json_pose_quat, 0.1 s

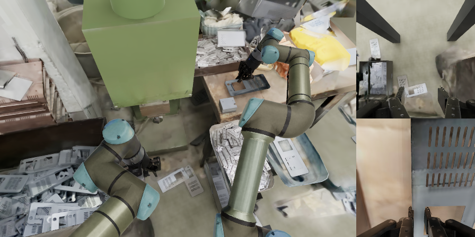R 822 -548 383, 0 37 -93, -100 0 0, 18. L 346 52 525, -12 -13 -98, 0 99 -14, 55. Camera 63 3 1358, 51 -13 -85, -24 -97 0
{"right": {"position": [0.822, -0.548, 0.383], "rotation": [0.134, -0.694, 0.694, 0.134], "gripper": 0.018}, "left": {"position": [0.346, 0.052, 0.525], "rotation": [0.059, -0.006, -0.996, 0.068], "gripper": 0.055}}

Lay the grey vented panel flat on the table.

{"right": {"position": [0.821, -0.548, 0.364], "gripper": 0.000}, "left": {"rotation": [0.058, -0.006, -0.996, 0.068]}}
